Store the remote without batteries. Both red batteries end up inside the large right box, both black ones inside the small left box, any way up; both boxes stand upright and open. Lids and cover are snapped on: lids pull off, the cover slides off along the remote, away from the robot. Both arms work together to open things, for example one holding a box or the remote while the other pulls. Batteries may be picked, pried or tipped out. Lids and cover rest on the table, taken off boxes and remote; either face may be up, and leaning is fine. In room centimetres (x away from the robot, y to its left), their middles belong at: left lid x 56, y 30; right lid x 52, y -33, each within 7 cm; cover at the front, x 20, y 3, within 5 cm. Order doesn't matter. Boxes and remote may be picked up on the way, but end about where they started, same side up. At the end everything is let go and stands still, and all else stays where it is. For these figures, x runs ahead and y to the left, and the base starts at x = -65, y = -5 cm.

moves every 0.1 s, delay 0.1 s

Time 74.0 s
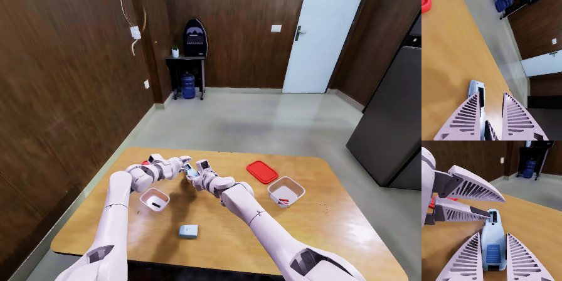C535 R476664408457554572586501551051e544598270 L470655421540552576549418530049e435599274 E500536

L500493498498500503500
L502493501
L501497501
L501498500
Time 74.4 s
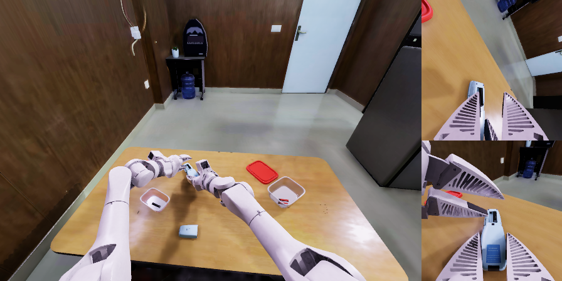C535 R476664408457554572586501551051e544598269 L470653420537555575553421532049e437599274 E500536

L501498500
L501498500
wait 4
L501504500497500505469
L501508500494500509469
L501508500490500516486
L498509500487500522500
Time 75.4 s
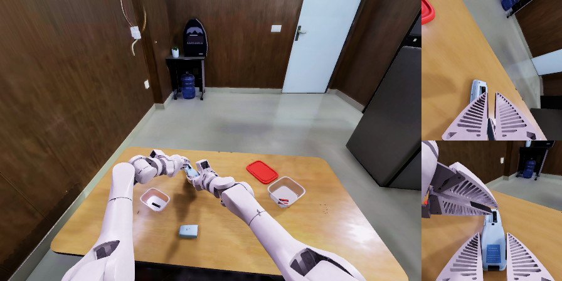C535 R476664408457554572586500551051e544598269 L470656419532563571559429537015e439598277 E500536

L500502502490501517500
L500499503494500510500
L499500502497500505500
hold
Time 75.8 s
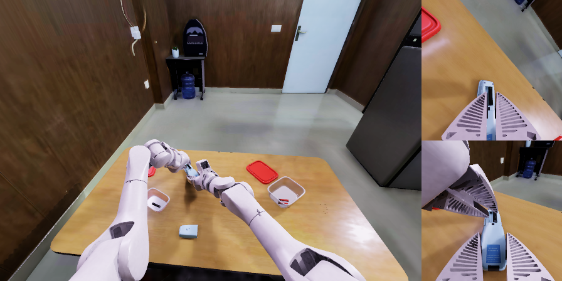C535 R476664408457554572586500551051e544598269 L469658419518576562572447544017e443595284 E500536

hold
L498502499
L498502499
hold
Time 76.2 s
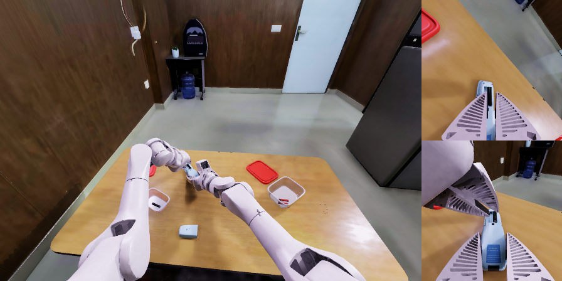C535 R476664408457554572586500551051e544598269 L469658420517577562573448545017e444594285 E500536

hold
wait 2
L501503501
L503506502
L503506503
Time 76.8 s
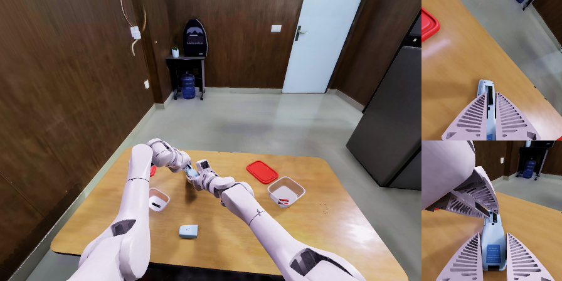C535 R476664408457554572586500551051e544598269 L470659419517577561573449544017e444594285 E500536

L501505504
L501504504
L501504503
L500503502500499500494
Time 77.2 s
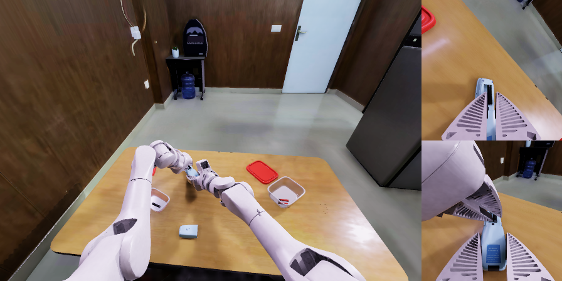C535 R476664408457554572586500551051e544598269 L471661420517577561573448544017e444594286 E500536

L498502501500499500494
L498501501500499500492
L499500501500500500494
L499499501501500500495
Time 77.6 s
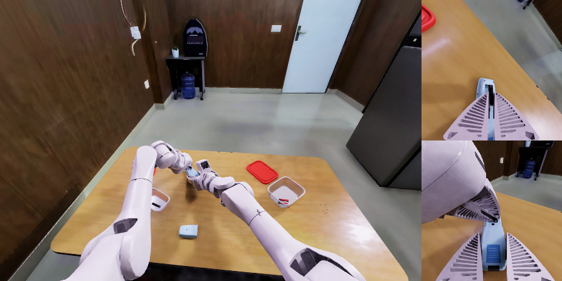C535 R476664408458554572586500550051e544598269 L471662420517577561573449545009e444593286 E500536

L499499501501500500495
L499499501501499500495
L499496501500499500504
L499493501
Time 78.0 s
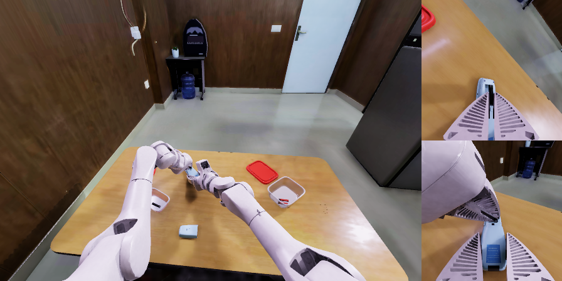C535 R476664408457554572586500550051e544598269 L471662420517577561574449545008e444593286 E500536

L500488501
L500484501
L501483500e497500500
L501483500e498500500
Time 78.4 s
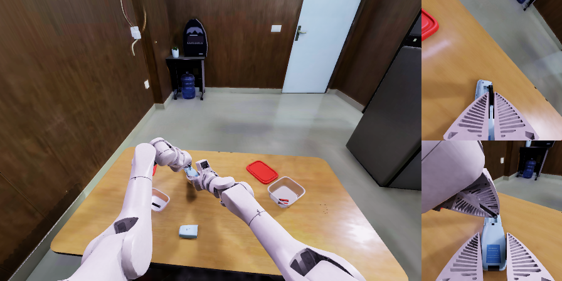C535 R476664408457554572586501551051e544598269 L471658420516578561573449545008e445593286 E500536

L497490500
L500495501
L502498500
L502498500
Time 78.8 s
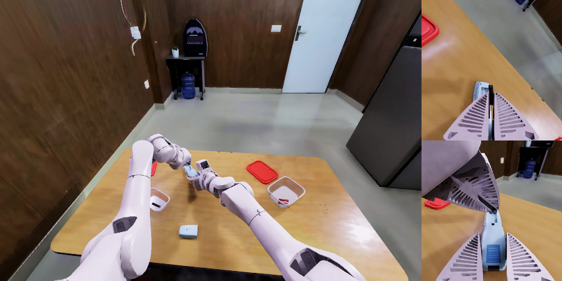C535 R476664408457554572586501551051e544598269 L470655420516577561573449545008e444593287 E500536

L502499500
L502499500
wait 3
L496492498
L491486495
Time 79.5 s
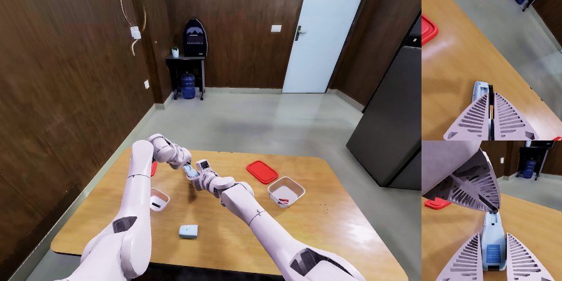C535 R476664408457554572586501551051e544598269 L470654420516577561573449545008e444593286 E500536

L480483480499507504500
L472483466498513508500
R500500500500500500527 L465491454496519514500
R500500500500500500527 L467499446495523518500
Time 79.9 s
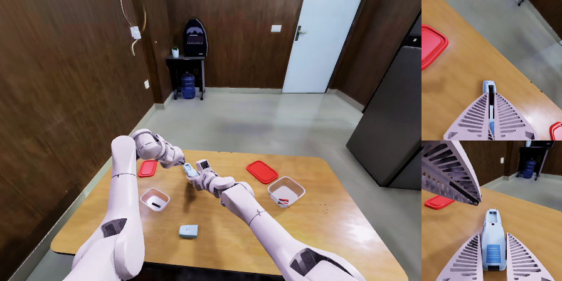C535 R476664408457554572586500551052e544598269 L462648411519580558582455536008e438594284 E500536

R500500500500500500525 L465504444498526518500
R500500500500500500505 L465508463495513514500
L459508463494511515500e399427493
R502494497 L471502453493518516500e406420495
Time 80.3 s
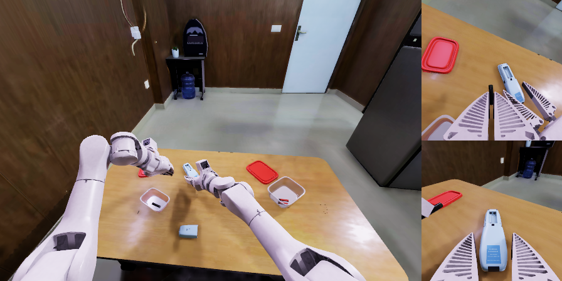C535 R476664408457554572586500551076e544598269 L455647394520584551595471511008e416588278 E500536

R504488494 L445507436491522523500e414418488
R508478484499502499500 L439509437492521523500e439432485
R512468477499504499500 L450503453495517518500e463451486
R511464471498511500500 L473500473497510510500
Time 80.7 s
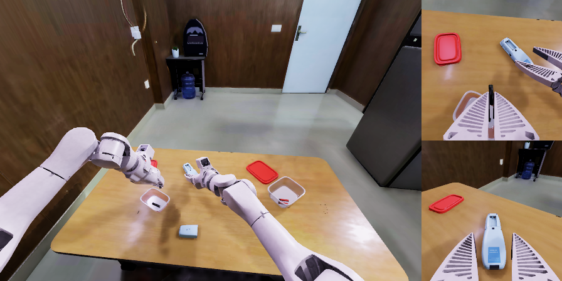C535 R477656405459554573587500549076e544600265 L443649375513591540599493485008e392567276 E500536

R510466468497517499500 L486501484498506506500
R502472469497516500500 L494501492499503503500
R499477474498513500500 L497501496e492480500
R499486482498508500500 L499502499e491476502
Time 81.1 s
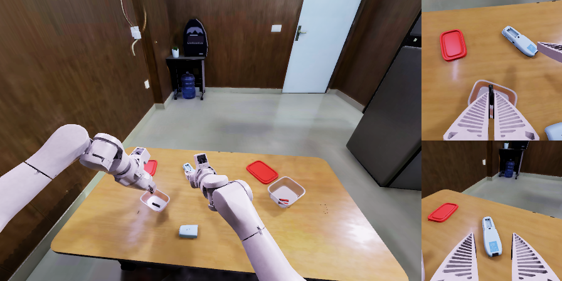C535 R481642395475556579595499530076e536600253 L438649369509593536597499477008e388560274 E500536

R498491488498505501500 L494495506
R500496495e500500499 L496495505
R500499497e504502501 L499498502
L500502498
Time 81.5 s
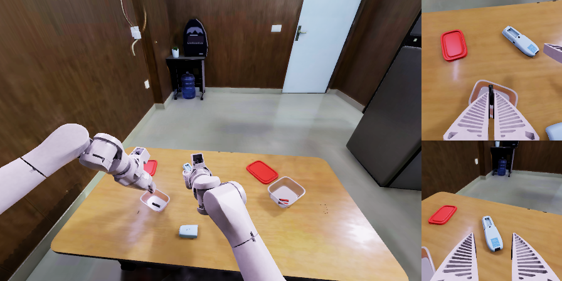C535 R481639391480558579597501524076e531598249 L437648370508592537597500477008e386555275 E500536

hold
hold
hold
hold
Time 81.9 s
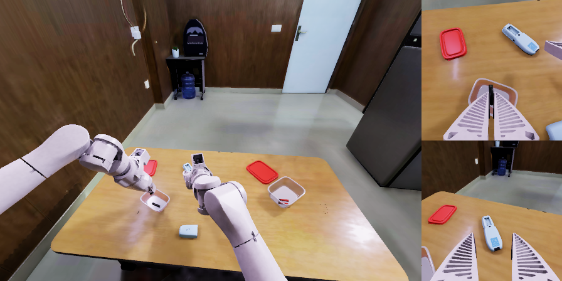C535 R481639390480558579597501524076e532598249 L437649369508593536597500477008e386555275 E500536

hold
hold
L502504495
L504508490
L503519489e496494494
